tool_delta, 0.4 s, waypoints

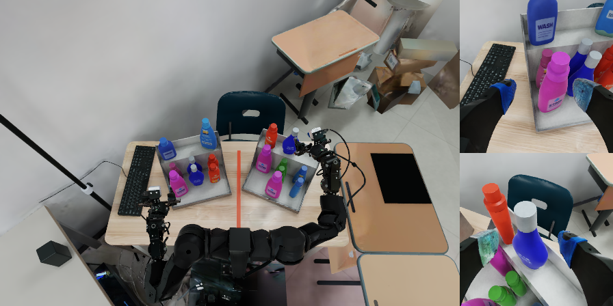R 297 966 647, -35 34 87, 93 -1 38, 60. L -304 1042 446, -10 35 93, 99 1 10, 60. Camera 1345, -1 86 51, 100 2 0

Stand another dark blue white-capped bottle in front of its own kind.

R500498537501500500501 L500500500500500500501
